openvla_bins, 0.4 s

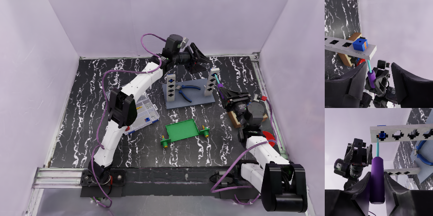R 268 -75 883, -23 -80 55, 3 56 83, 22. L 200 -201 910, 90 -10 42, 31 -52 -79, 45. Camera 939, -2 -51 -86

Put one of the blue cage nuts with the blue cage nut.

128 128 128 128 128 128 0 129 131 141 128 128 129 135
